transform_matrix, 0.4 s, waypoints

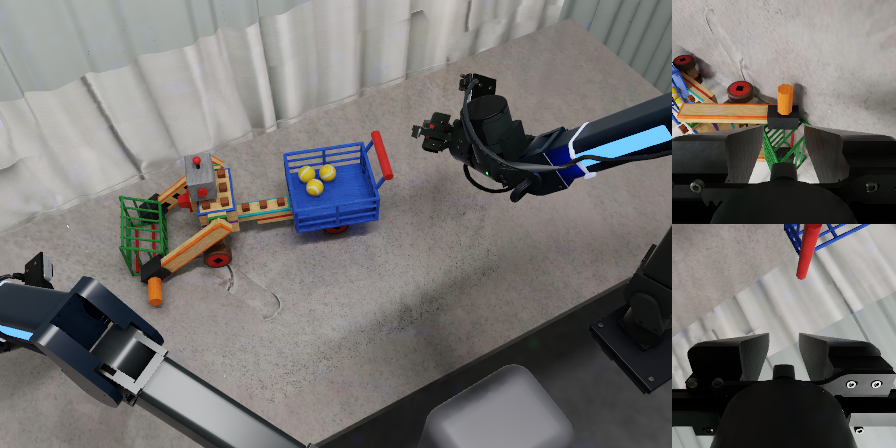R 414 -169 252, 89 -7 -44, 29 84 46, 31. L 462 415 112, 28 -68 -68, 24 74 -63, 36. Camera -169 354 1037, 51 -29 -81, -51 -86 -1
right matrix: -0.340 0.293 0.894 0.414 0.538 0.840 -0.071 -0.169 -0.772 0.456 -0.443 0.252; gripper: 0.031
left matrix: -0.928 0.240 0.284 0.462 -0.017 0.736 -0.676 0.415 -0.372 -0.633 -0.679 0.112; gripper: 0.036

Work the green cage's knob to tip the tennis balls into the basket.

done
